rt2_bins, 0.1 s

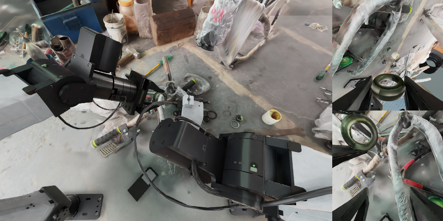R 202 -18 185, 65 30 -70, 3 -93 -37, 59. L 283 19 218, 23 -74 -64, 66 -37 66, 44. Camera 56 0 551, 48 -2 -88, -2 -100 1

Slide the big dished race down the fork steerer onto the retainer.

0 129 129 124 122 132 131 100 140 127 129 128 120 126 154
